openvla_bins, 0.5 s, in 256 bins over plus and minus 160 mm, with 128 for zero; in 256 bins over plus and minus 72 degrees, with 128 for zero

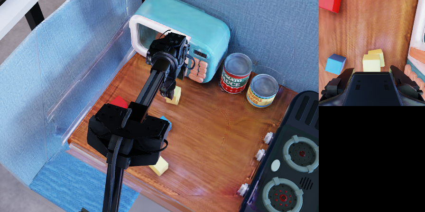R 31 -50 915, 0 46 89, 44 -80 41, 50. Camera 870, 0 -47 -88

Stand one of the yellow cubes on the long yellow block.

128 138 142 128 128 128 254
